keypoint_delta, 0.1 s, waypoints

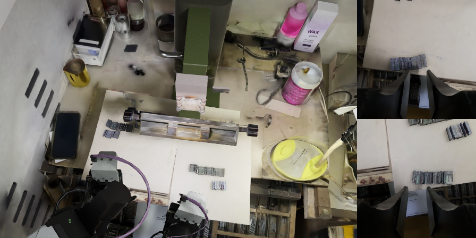R 28 856 134, 20 56 80, 96 6 -28, 28. L -160 857 220, 4 58 81, 100 -2 -4, 25. Camera 901, 2 90 43, 100 -2 0

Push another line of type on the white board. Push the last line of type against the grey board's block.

R511509499502498503511492501 L495509499496501500487498498
